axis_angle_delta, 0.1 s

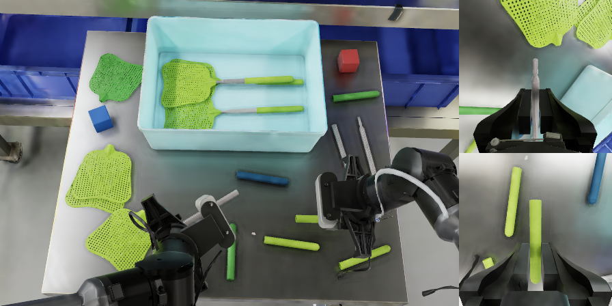R 259 -182 55, 1 31 -95, 100 3 2, 12. L 227 73 67, 52 5 -85, 72 51 46, 9. Camera 16 9 842, 41 -2 -91, 2 -100 3

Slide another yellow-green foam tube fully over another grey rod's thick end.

right position: -0.5 2.8 1.3; rotation: 0.75 0.22 -0.62 3.9; gripper: 0.6
left position: 1.0 1.4 2.0; rotation: 0.51 -0.60 -0.61 14.0; gripper: 0.0
